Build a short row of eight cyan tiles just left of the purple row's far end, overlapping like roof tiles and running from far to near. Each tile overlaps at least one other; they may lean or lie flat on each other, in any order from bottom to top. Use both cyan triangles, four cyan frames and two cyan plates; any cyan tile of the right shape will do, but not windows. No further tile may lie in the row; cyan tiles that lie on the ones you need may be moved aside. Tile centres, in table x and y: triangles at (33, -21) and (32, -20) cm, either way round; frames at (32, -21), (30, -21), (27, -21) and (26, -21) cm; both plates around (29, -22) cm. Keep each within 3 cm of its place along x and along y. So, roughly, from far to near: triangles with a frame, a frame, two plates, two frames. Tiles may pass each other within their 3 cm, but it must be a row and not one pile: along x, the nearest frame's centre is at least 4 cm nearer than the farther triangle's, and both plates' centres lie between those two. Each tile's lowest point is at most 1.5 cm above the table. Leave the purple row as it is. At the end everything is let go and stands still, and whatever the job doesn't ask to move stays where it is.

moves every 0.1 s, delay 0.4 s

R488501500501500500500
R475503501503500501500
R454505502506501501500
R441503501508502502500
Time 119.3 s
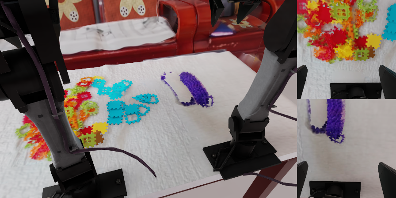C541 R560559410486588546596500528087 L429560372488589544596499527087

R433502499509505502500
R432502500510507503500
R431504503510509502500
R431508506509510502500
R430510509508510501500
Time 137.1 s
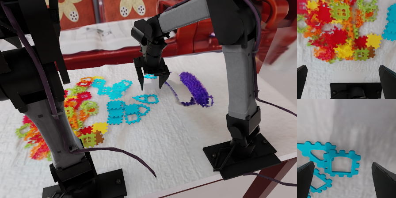C541 R502624409486597522597508525071 L429560372488589544596499527087

R499491503504501500500
R499491502504500500500
R499491503504500500500
R499492502504500500500
R499495502
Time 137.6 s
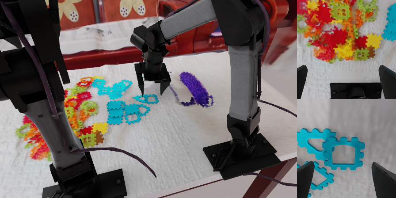C541 R502626404488596524598507521071 L429560372488589544596499527087

R499497501
hold
hold
hold
R499505499
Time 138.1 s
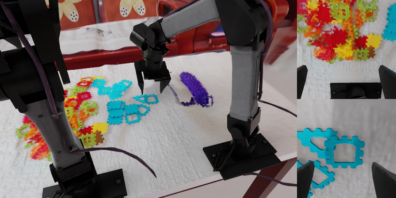C541 R502624405488595527598507521071 L429560372488589544596499527087

R499509499
R500513498
R503513496
R503513496
R503515496
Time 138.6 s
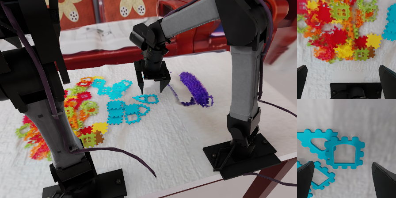C541 R502624405488595528598507521071 L429560372488589544596499527087

R503517496
R504516496
R504515496
R504516497
R504516496498500498500
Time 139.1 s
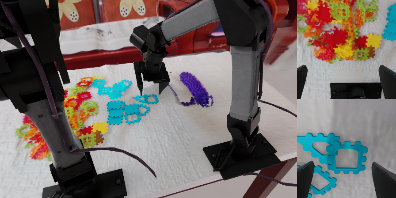C541 R501626405486595529597508521071 L429560372488589544596499527087

R504515496498500497500
R505514496497500497500
R504512496498500497500
R504512496497500497500
R504512496497500497500
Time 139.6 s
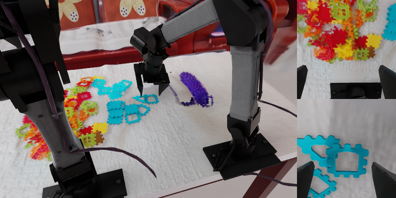C541 R501627405485594530597509521071 L429560372488589544596499527087

R503511497497500498500
R503509497
R502505498
R500502500
hold
hold
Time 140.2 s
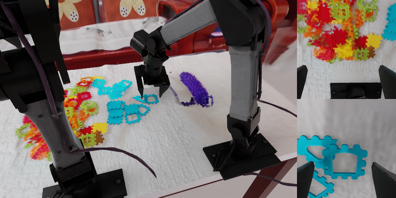C541 R502629405487595529598507521071 L429560372488589544596499527087

hold
hold
R499500501
R499501500
R499501500500499500460
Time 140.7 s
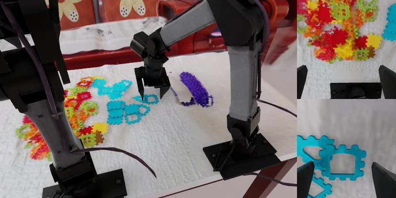C541 R502631404488595528598506521071 L429560372488589544596499527087

R500501499500499500460
R500501500500500500460
R500500500500500500460
R501501499500500500460
R501500499500500500460
R495492504502500502490
R490483510503500503490
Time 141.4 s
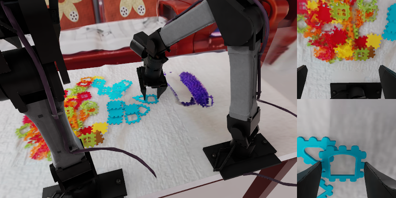C541 R502631404487595528598507521051 L429560372488589544596499527087

R492476523502499502490
R495470536501498500490
R496476533502497500490
R499485535501496499490
R500491537499495497490
R498493545499495497490
R499493537501496498490
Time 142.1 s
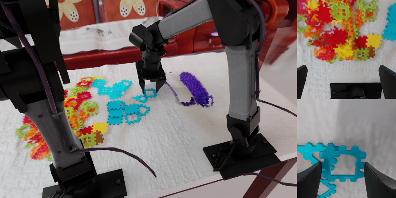C541 R501626409487595528598507521051 L429560372488589544596499527087

R499492535501495499490
R499490533500495499490
R498491534501495499490
R500493531501496499490
R500493525501496499490
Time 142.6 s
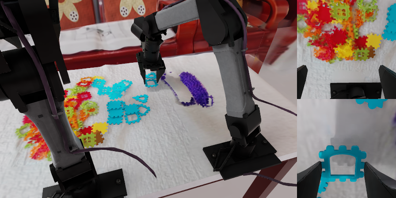C541 R502625424491596526598503522051 L429560372488589544596499527087

R498493518501497500490
R498496514
R499498512501498500490
R499500512
R500500512
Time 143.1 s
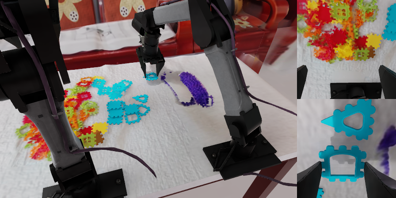C541 R502624435493597524597501525051 L429560372488589544596499527087

R500500511500498500490
R500499511
R499498511
R499496508
R499495506
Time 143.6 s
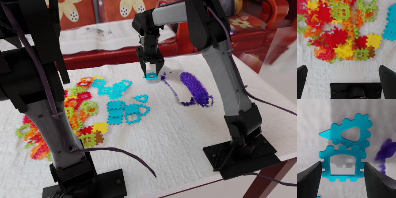C541 R502627438493597523597500526051 L429560372488589544596499527087

R498494505
R498493505
R498494505
R499494505
R499495504
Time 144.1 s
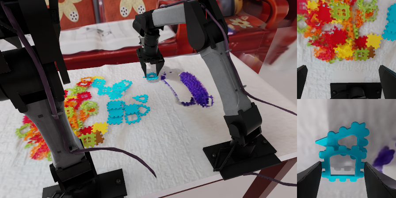C541 R502628440494597523596500526051 L429560372488589544596499527087

R500497502
hold
hold
hold
R503507496498500498490
R506514491497500497490
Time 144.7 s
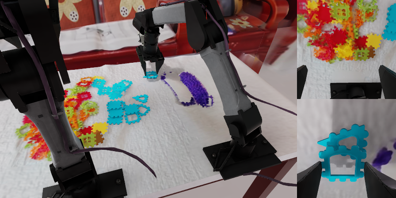C541 R502626441493597524596501527051 L429560372488589544596499527087

R502512496499500498490
R499508501501500500490
R498506502501500500524
R500506500500500500524
R501505499500500499521
R500504499
R500504499
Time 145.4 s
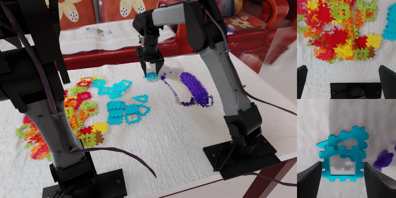C541 R502628441493597523596500527051 L429560372488589544596499527087

R500504499
R501504499
R499495502502500501500
R496486506503500502500
R493479489499505501500
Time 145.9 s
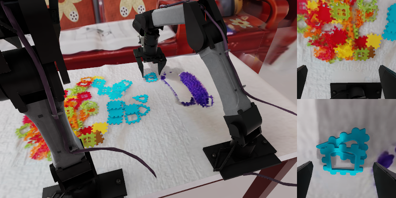C541 R502628442493597524596500528074 L429560372488589544596499527087

R489472473496509501500
R482475452493518501500
R472476438492524502500
R471477429491529502500
R474479428491531501500
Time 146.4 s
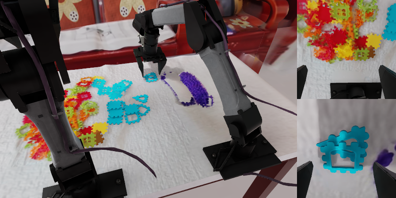C541 R502628440494598521597500526074 L429560372488589544596499527087

R480487446494527502500
R485493462496522502500
R492491480499515503500
R494487491501510503500
R494483496502506504500
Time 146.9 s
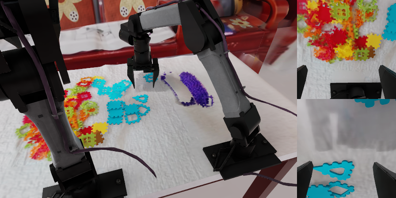C541 R494626414503600506600497501074 L429560372488589544596499527087

R494482498503504504500
R494482498503502504500
R495482498503501504500
R496484498502501504500
R498491498
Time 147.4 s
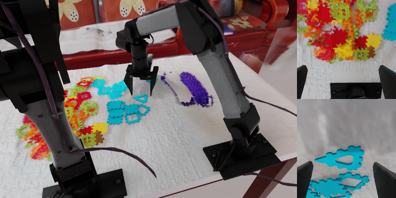C541 R493629408506600501599494487074 L429560372488589544596499527087

R499498498
R501503498
R501503499
R500502499
hold
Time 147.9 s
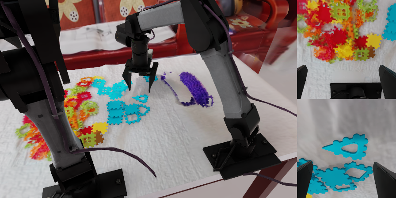C541 R491624407502600504599499485074 L429560372488589544596499527087

hold
R500508500
R500512499499499500500
R501515498498499500500
R501512498
R501513498
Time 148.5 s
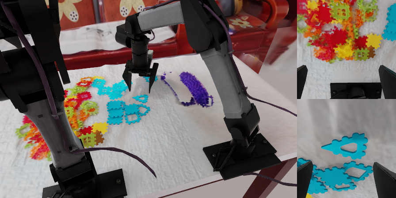C541 R491624407502600503599499485074 L429560372488589544596499527087

R502514499
R502515499498499499500
R502515499498499499500
R502515499498499499500
R503516498497499498500
